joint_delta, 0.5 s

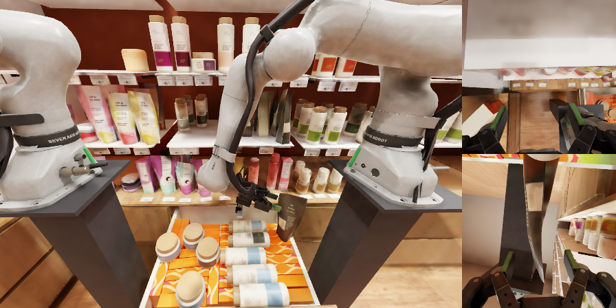R joints 80 78 -3 -87 2 92 -11, 65 -214 368, -19 -94 -28, 97 -15 -17, 77. L joints 27 -86 32 -157 15 97 39, 137 683 956, 49 -1 -87, 1 -100 2, 91. Camera -427 -3 851, 89 -3 -46, -2 -100 1

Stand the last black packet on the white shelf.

R501467499420497548497499 L500500500500500500500501
